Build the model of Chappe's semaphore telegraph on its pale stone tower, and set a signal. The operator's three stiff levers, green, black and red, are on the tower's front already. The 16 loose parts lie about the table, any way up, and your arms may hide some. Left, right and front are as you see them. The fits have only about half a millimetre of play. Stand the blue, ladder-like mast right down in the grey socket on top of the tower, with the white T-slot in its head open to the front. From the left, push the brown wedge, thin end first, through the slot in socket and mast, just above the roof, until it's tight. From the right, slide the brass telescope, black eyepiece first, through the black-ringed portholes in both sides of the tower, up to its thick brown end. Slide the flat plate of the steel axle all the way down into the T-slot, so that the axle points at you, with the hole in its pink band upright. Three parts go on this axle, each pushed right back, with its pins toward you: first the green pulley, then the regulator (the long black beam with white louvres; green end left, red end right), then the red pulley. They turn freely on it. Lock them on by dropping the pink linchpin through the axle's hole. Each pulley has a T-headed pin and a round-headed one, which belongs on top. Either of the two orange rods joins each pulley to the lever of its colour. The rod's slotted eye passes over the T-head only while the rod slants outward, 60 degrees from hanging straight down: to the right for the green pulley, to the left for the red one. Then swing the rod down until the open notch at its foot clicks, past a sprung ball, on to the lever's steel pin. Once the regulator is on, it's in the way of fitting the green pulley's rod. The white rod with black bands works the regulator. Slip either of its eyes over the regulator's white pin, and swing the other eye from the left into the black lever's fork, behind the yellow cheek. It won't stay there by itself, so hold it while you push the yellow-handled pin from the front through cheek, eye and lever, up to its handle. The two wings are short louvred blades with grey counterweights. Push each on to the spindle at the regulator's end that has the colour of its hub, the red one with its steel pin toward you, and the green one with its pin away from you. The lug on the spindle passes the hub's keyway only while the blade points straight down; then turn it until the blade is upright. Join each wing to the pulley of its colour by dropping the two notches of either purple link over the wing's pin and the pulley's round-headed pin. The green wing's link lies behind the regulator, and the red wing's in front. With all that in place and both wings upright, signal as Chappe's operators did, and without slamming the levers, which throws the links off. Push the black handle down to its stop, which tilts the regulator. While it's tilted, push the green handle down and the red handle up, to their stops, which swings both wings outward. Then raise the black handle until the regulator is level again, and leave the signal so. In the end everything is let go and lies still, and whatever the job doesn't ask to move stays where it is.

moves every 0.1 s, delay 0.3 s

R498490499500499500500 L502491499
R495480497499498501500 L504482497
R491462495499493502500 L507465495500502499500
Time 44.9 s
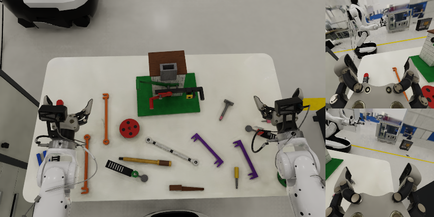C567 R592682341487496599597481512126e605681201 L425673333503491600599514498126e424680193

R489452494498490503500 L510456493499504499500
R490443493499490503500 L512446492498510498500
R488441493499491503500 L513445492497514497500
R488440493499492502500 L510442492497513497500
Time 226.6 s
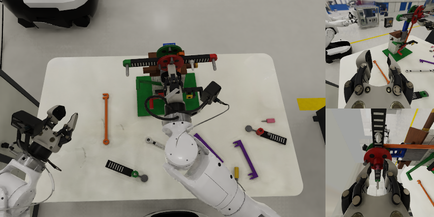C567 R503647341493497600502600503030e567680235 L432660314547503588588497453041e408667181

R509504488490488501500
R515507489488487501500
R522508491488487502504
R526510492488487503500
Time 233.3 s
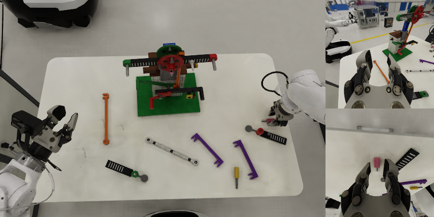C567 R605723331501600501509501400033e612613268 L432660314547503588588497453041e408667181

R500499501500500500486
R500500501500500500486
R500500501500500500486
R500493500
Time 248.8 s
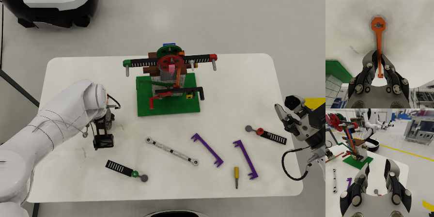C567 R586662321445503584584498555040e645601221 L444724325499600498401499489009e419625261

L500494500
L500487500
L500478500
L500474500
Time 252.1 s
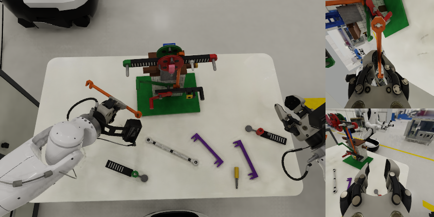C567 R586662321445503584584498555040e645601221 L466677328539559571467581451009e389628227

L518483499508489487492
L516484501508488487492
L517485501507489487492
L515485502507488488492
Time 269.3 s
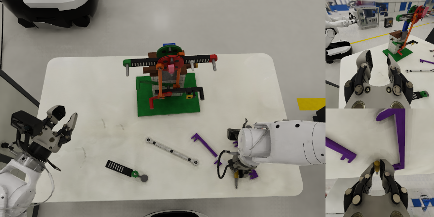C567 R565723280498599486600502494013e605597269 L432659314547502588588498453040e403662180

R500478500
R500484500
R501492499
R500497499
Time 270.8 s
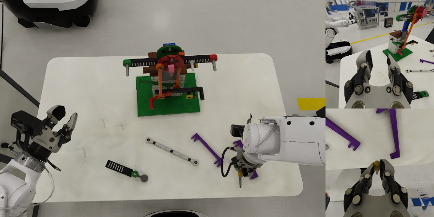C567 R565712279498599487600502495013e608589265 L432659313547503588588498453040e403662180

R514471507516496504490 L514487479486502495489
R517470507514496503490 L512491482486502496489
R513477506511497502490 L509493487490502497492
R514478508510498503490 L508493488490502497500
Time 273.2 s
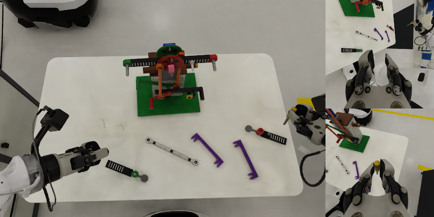C567 R590661313459547578591510541013e639581209 L463647282571558540567426488030e386634191

R494505511517495504490 L518514497481497497500
R495506507516496504490 L518517499481497498500
R497505505515497504490 L517520500481496499500
R500504503510498503490 L516524501481494500500e515459536
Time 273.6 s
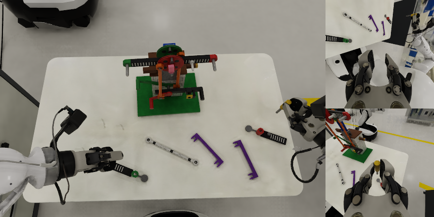C567 R587661319450523584586504550013e644594213 L472650280576560525560421508030e383618200

R502503502507498502490 L518524502482494500500
R502501501503499500490 L518524503482494501500
R502503500 L518525505482493502500
R501502500 L517527507483492504500
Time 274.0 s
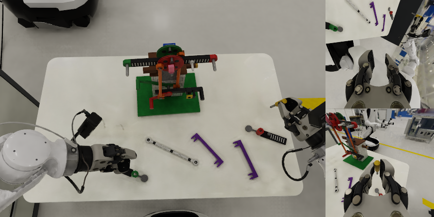C567 R585662321445504584584499555013e647608214 L479657281577563514556424533030e387595213

L517528507483491505500
L517529508484491506500
L516530510485492507500
L515531511485492509500
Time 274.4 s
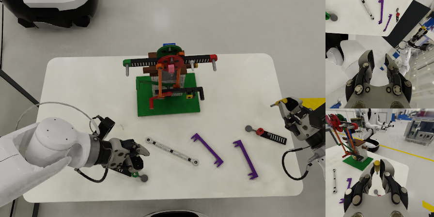C567 R586662321445503584583498555013e647610214 L487667283574567506552437557030e395588229

L515531512485492509500
L514530512486492510500
L513531513487492511500
L513531513487493511500
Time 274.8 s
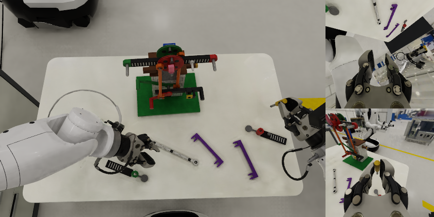C567 R586662321445503583583498555013e647610214 L493678287567575499549458576030e406586245

L512532513487494512500
L511533514487494512500
L511532514489495511500
L506523510493497507500
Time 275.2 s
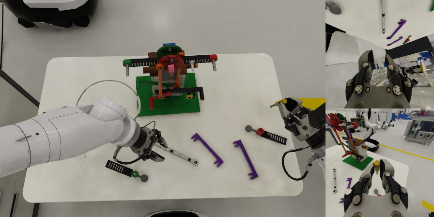C567 R586662321445503583583498555013e647610214 L499689292555583489545482588030e421589258

L504520508498499503500e527506509
L503521507e526505507
L502522506
L501518506499499501500
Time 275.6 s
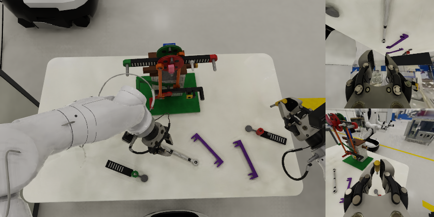C567 R586662321445503583583498555013e647610214 L503699297547586480541499591030e435595266

L502515504
L500511502e518501502
L500509501e520497501
L497509503
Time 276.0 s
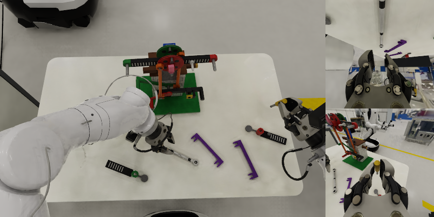C567 R586662321445503583583498555013e647610214 L505706299546586480541500591030e442598268

L498508504
L500509501
L500510500e514502501
L500508500e516499500
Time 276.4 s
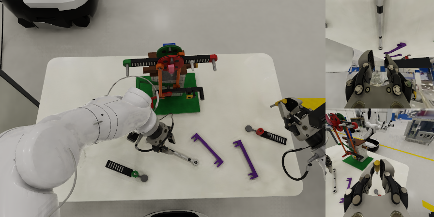C567 R586662321445503583583498555013e647610214 L505709300546587479541500591030e448598269

L497504501
L497501503
L498501502
L499501501
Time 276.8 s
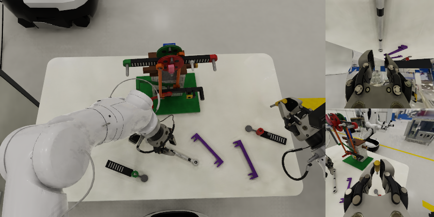C567 R586662321445503583583498555013e647610214 L506712299546586479541501591030e451600270

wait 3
L500509500
L501517499501501501500
L502524496
L503524496
L502520497e514513501
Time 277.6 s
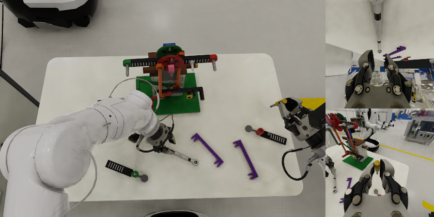C567 R586662321445503583583498555013e647610214 L506714300546587480541500591030e452601270

L501515498e515509500
L500508499499500501471
L499503499499500501471
L500500499500500500483
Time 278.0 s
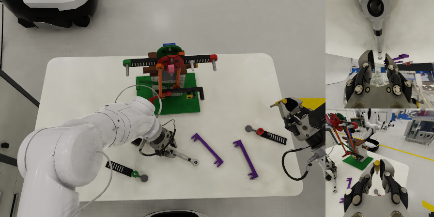C567 R586662321445503583583498555013e647610214 L507722299545587480541500591030e456606271

L500500499500500500492
L500500499500500500492
L499500499500500500492
L499494499
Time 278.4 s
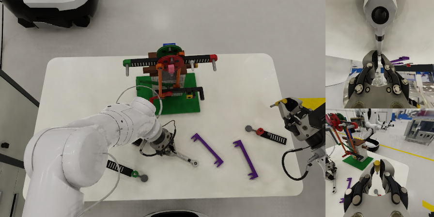C567 R586662321445503583583498555013e647610214 L507723299544587480541500591009e457607271

L500487500
L501479501
L501474500
L501478501
L501483501
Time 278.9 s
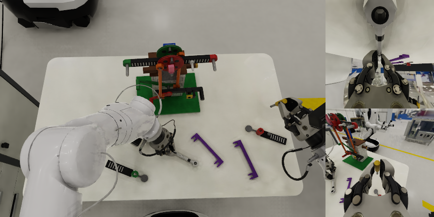C567 R586662321445503583583498555013e647610214 L507720299544587480541500591009e457604270

L501491499
L501497499
hold
hold
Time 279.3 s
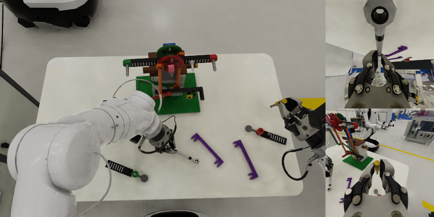C567 R586662321445503583583498555013e647610214 L507712300544587480541500591009e456598269

hold
L500497500502501503492
L499495500504502506492
L500490502509504509492
L501487503512505512492
L503484504513505513492
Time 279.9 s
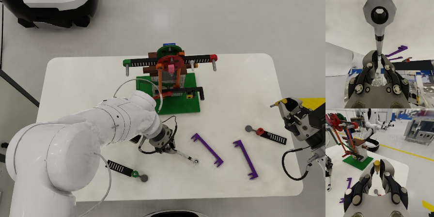C567 R586662321445503583583498555013e647610214 L507712299541589481542500591009e458596268

L504483506513505514492e511478489
L503483507513505514492e506483491
L507482507513505512492
L507482508514505512492
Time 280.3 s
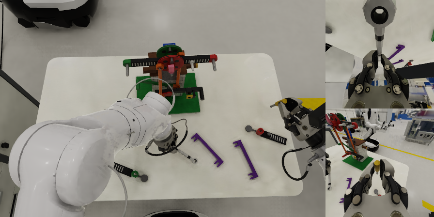C567 R586662321445503583583498555013e647610214 L507707301523597494548494588009e465586264

L507482510514505513492e512490491
L506482511514505513492e506495495
L509483510513505511492
L509483511514505512492
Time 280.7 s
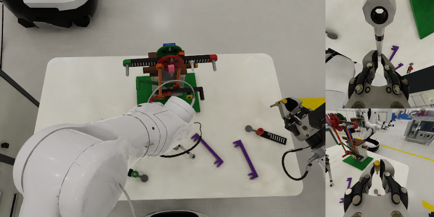C567 R586662321445503583583498555013e647610214 L508700305503599512555488583009e471580260

L508483514515505512492e514500495
L508482516516505512492e507504499
L510484514515505510492
L511485513514506510492
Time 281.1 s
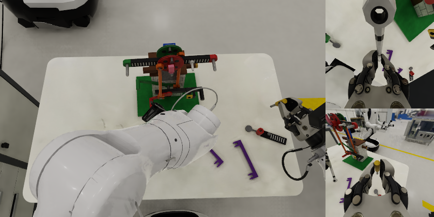C567 R586662321445503583583498555013e647610214 L510693309486594532563484576009e477578257

L508483516515506511492e511507499
L508482518516507511492e505510504
L509487513514507509492
L509488513514508509492
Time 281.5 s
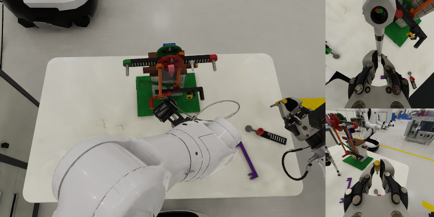C567 R586662321445503583583498555013e647610214 L513686315473581552572480567009e483579255

L507487516515509510492e504513505
L506489516514511509492e498513509
L506493513511512508492
L505493513509514509492
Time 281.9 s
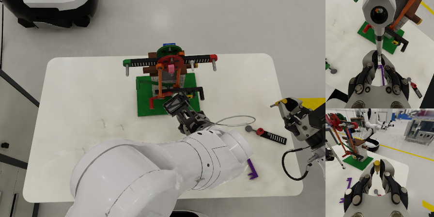C567 R586662321445503583583498555013e647610214 L516679322469562572582479554009e487583255

L503492514507515509492e488506510
L501496508503509506492e482508514
L500500506499507505492
L504500506498511506492
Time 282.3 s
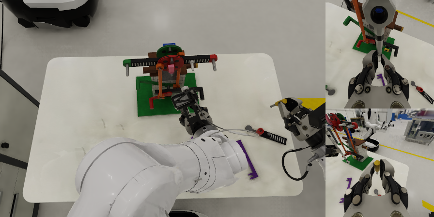C567 R586662321445503583583498555013e647610214 L518674328477546586593483534009e486586257

L501497509499510506492e480502510
L499497508498508506492e479504511
L501501505496507505492
L502501505496507505492
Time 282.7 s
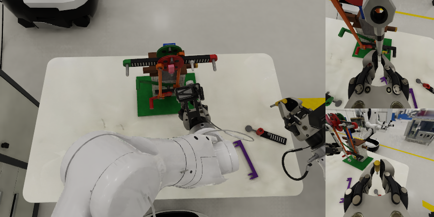C567 R586662321445503583583498555013e647610214 L519673331485544589598492520009e480586260

L500498506498505504492
L498498506498504504492
L499498505498504504492
L498498505499502503492
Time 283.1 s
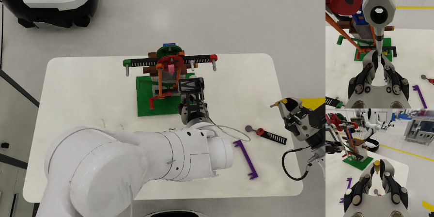C567 R586662321445503583583498555013e647610214 L519673334491548588599500510009e475586262

L499498503
L500498502
L500498501
L500498501
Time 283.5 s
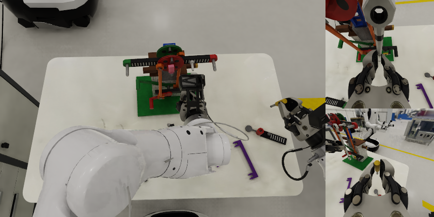C567 R586662321445503583583498555013e647610214 L519673335493550586600504506009e474585262

hold
hold
hold
L500500504
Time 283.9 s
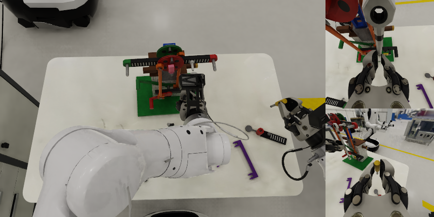C567 R586662321445503583583498555013e647610214 L519673335493550587600504506009e474585262

L500500506
L499501506
L499502505
L499502504
L499502504
L500502504
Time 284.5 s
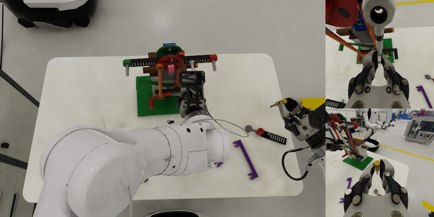C567 R586662321445503583583498555013e647610214 L519672338493549587600504506009e474585262

L500502505
L500502506
L499502507
L500502506
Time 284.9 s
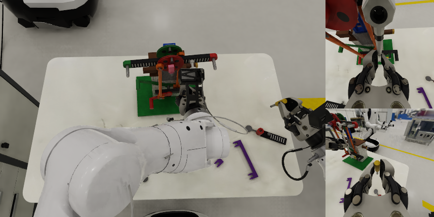C567 R586662321445503583583498555013e647610214 L518672339493549587600504506009e475586262

L500502506
L500502507500500499492
L500501506
L499502502
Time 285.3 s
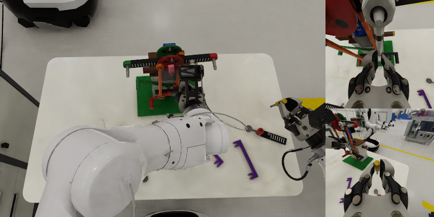C567 R586662321445503583583498555013e647610214 L518672342493549587600505506009e475586262

hold
L500502500
hold
hold
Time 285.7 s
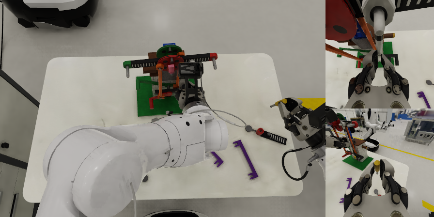C567 R586662321445503583583498555013e647610214 L518672344493549587600504506009e475587262

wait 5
L501499500
hold
hold
hold
hold
L503500500500499497492
L506500500500499494492
L507501500500500492492
L507501500500500492492
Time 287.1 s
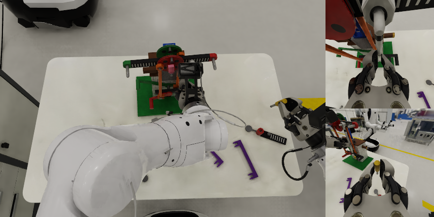C567 R586662321445503583583498555013e647610214 L518672344493549587600503506009e474587263

L508501499500500493492
L506500499500500495492
L504501499
L502501499
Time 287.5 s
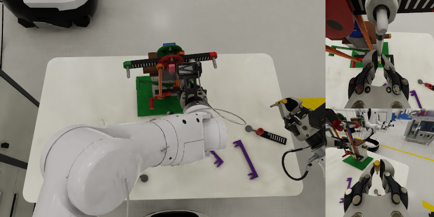C567 R586662321445503583583498555013e647610214 L521672344497549587600493507009e473588264

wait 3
R499500500503498498490
R499500500505497496490
R497502500508495493490
R494504500511493491490
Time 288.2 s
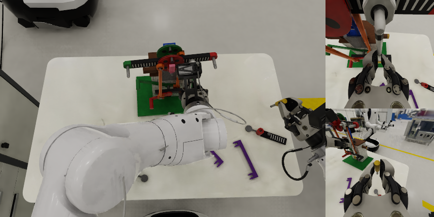C567 R585662321444503583583497556013e647610214 L522672344499549587599490507009e472589264

R490507499512492490490
R487508499512492490490
R483509500513492490490
R481510501513492489490
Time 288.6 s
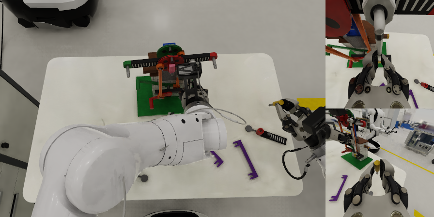C567 R583664320437499578576480561013e647617213 L522672344499549587599490507009e472589264

R478513500513492489490
R475514500513492490490e489541501
R472516499513492490490e486541502
R473516500513493490490
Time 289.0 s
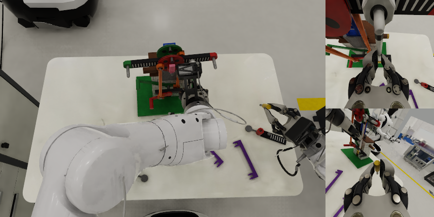C567 R576668320427496569563456564013e646631213 L522672344499549587599490507009e472589264

R471517500512492490490
R469517500512492490490
R481510500508495494490
R481510500507495494490
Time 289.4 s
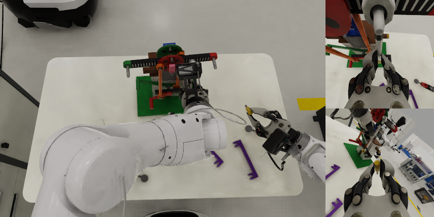C567 R565676319419496558547436560013e641645214 L522672344499549587599490507009e472589264

R474515500511493491490
R479510500507495495490e487518507
R480511501507495494490e487517507
R475515501511493491490
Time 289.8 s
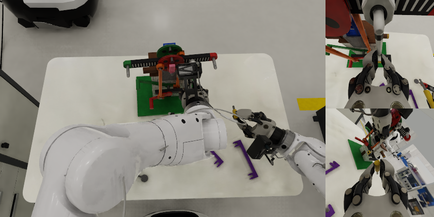C567 R555681319413498550533422554013e636652218 L522672344499549587599490507009e472589264

R481510500507495494490
R481510501508495494490
R475515502511493491490
R470517502512491490490
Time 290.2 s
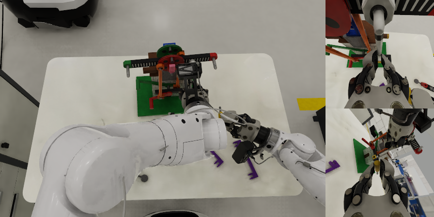C567 R546686319409501542520414546013e630659223 L522672344499549587599490507009e472589264

R473515504513491489490
R484508503507495494490
R486506504507495494490
R485509504510494491490
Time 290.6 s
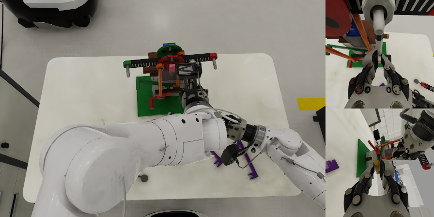C567 R536692320406507533504405532013e625662229 L522672344499549587599490507009e472589264

R486506504508495494490e488506510
R489505504506495494490e489505510
R491505506507495493490
R492504506508495494490
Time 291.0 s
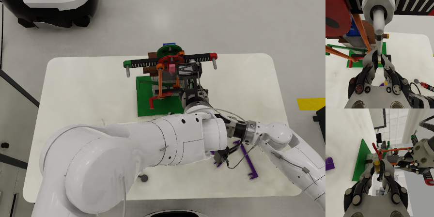C567 R530695321405513527492402520013e621663234 L522672344499549587599490507009e472589264

R494503503505496496490
R495502504504496496490
R496502505506496495490
R495502506507496495490
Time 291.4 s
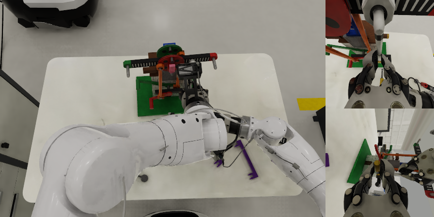C567 R527697323404519522483402509013e618664238 L522672344499549587599490507009e472589264

R496502504504497496490
R498500504503497497490
R499501504504497496490
R499500503503498498490
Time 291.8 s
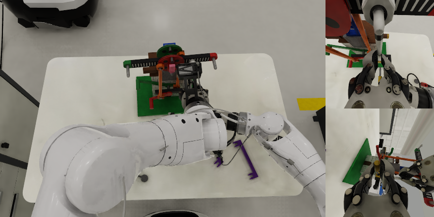C567 R525698325405523519477403500013e616663242 L522672344499549587599490507009e472589264

hold
hold
hold
hold
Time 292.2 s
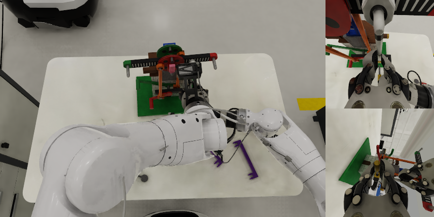C567 R525698326405526517473404496013e615663244 L522672344499549587599490507009e472589264

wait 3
R499500503
R499500507499501500490
R499500508
R500500506
R500500505
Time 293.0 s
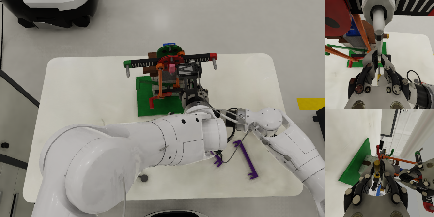C567 R525698327405525517473404496013e614663244 L522672344499549587599490507009e472589264

R500500506
R500500506
R500500505
R500500503
